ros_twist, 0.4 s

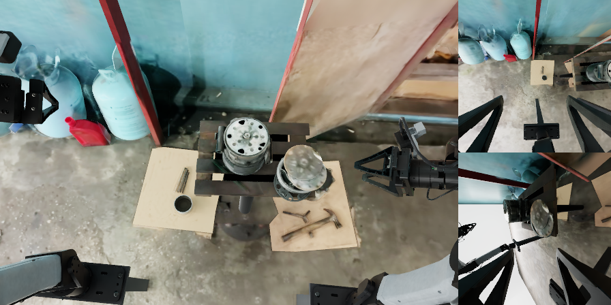R 271 -300 129, 19 82 -55, -6 -54 -84, 66. L 273 351 310, 48 -1 -88, -2 -100 0, 98. Camera 7 -26 760, 41 4 -91, 9 -100 0

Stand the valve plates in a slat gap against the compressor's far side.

right_twist: {linear: {x: 0.000, y: 0.010, z: -0.030}, angular: {x: 0.14, y: 0.05, z: 0.02}}
right_gripper: {position: 0.065}
left_twist: {linear: {x: 0.000, y: 0.000, z: 0.000}, angular: {x: 0.00, y: 0.00, z: 0.00}}
left_gripper: {position: 0.098}
